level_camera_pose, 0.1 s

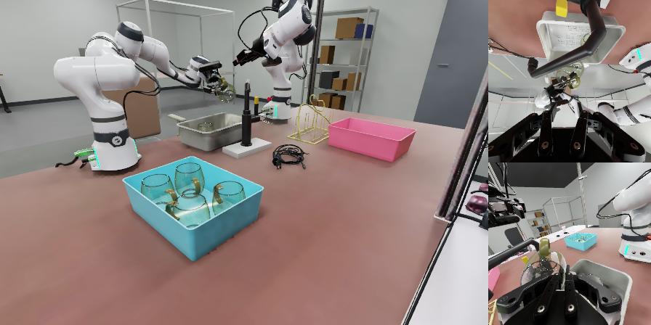R -133 185 1266, 18 26 -95, -97 20 -13, 9. L -24 46 1223, -73 50 48, -55 -1 -83, 45. Camera 429, 0 40 91, 100 -1 0
R467546567518526405403520487009 L494511556427550548445499417045

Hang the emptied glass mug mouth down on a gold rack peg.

R471541566526499403406522475000 L491509555444552564427505432046
